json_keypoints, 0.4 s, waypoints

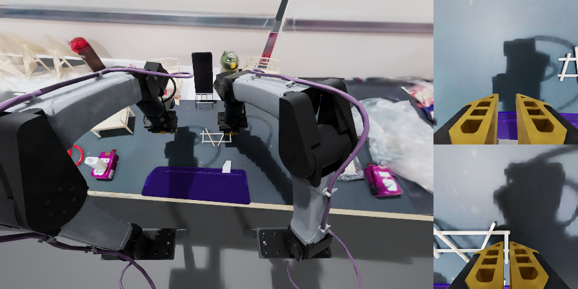R 378 -58 28, 1 0 -100, 1 -100 0, 3. L 351 171 85, 11 -2 -99, -1 -100 1, 18. Camera 50 -1 563, 46 0 -89, -1 -100 0
{"right": {"points": [376.9, -58.2, 147.9, 377.5, -46.3, 28.0, 377.7, -69.1, 27.9]}, "left": {"points": [337.5, 172.8, 204.7, 350.9, 152.1, 85.7, 351.1, 189.7, 85.2]}}

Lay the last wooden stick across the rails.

{"right": {"points": [376.3, -53.5, 148.7, 378.3, -42.8, 28.8, 378.3, -62.8, 28.7]}, "left": {"points": [337.8, 174.9, 210.9, 356.3, 153.3, 92.8, 356.7, 190.8, 92.0]}}
